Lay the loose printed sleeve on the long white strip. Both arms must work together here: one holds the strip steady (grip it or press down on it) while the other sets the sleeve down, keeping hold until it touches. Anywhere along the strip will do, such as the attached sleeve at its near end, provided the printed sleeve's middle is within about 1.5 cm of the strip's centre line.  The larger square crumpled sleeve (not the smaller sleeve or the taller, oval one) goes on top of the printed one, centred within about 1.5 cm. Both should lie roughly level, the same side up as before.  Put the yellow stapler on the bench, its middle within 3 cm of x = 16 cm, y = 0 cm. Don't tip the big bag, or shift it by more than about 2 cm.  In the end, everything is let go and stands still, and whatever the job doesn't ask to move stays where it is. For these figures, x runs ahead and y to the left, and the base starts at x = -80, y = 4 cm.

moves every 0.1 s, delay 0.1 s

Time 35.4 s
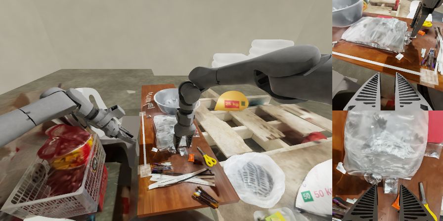C532 R523636380500600505596499528059e573526323 L456627385553581525542501409039e388540284 E500533

R506503499
R505503499
R503502499
R502501499
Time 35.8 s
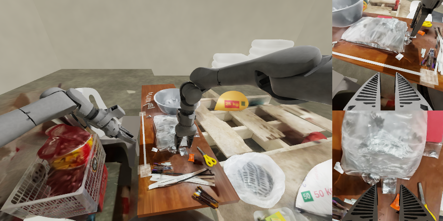C532 R524637380500600505596499529059e574526323 L456627385553581525542501409039e388539284 E500533

R502501499
R502501499
R502501499
hold
hold
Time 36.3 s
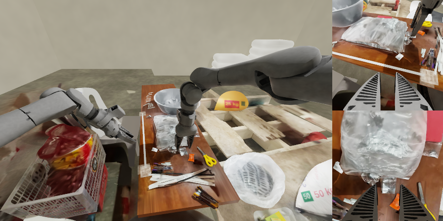C532 R524637380500600504596499529059e573527323 L456627385553581525542501409039e388539284 E500533

R500505500499499500495
R500509501498499499495
R498510500497498499500
R497507500
R497506499
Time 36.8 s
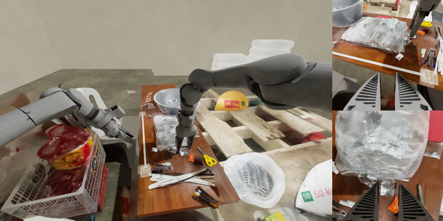C532 R525640381501600502595499530054e569530323 L456627385553581525542501409039e388539284 E500533

R497505499
R498505499
R498504500
R497503501e498507500
